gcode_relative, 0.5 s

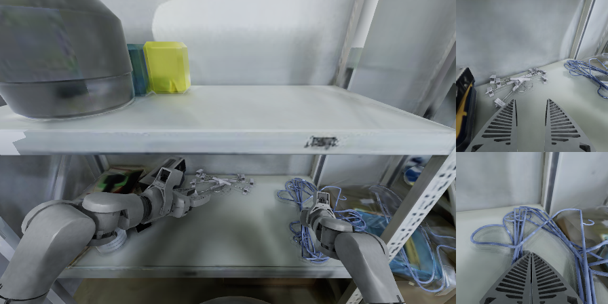R 585 -319 17, 78 -23 -58, -27 -96 1, 0. L 529 123 159, 74 -43 -52, -50 -86 0, 59. Base. Camera 33 23 617, 87 0 -50, -1 -100 0

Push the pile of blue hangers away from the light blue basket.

T1 G91 G1 X-1.6 Y22.0 Z3.4 A0.1 B0.3 C0.0 S0.0
T2 G91 G1 X0.0 Y0.0 Z0.0 A0.0 B0.0 C0.0 S60.0
